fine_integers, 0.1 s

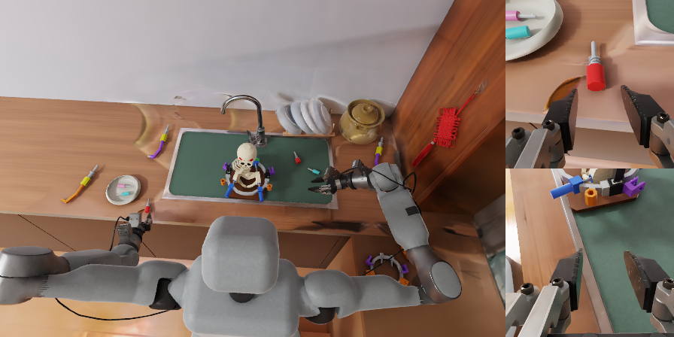R 463 -240 167, 22 71 -67, 95 -31 -2, 39. L 341 462 39, 78 13 -61, 16 -99 -2, 37. Camera -163 -35 1227, 55 3 -84, 6 -100 0
46289,-24045,16697,-20243,-14503,-8813,3885,34051,46178,3926,-27355,-2057,-13497,3687

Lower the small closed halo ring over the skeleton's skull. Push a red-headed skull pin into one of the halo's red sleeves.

41399,-28246,16956,-20828,-14130,-8318,3986,34202,46180,3972,-27344,-2094,-13533,3606
